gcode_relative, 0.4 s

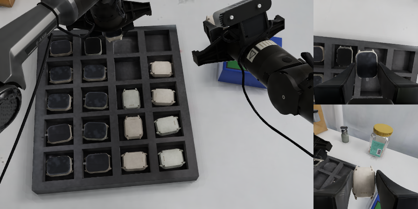R 391 -141 202, 82 33 -47, 41 -91 8, 37. L 448 59 99, 26 -4 -97, 19 -98 9, 37. Camera -10 0 724, 41 -5 -91, -1 -100 5

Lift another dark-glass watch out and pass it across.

T1 G91 G1 X-1.4 Y89.8 Z-32.1 A-2.9 B18.1 C1.3 S26.3
T2 G91 G1 X-34.8 Y78.8 Z19.7 A-20.6 B14.0 C19.1 S26.5
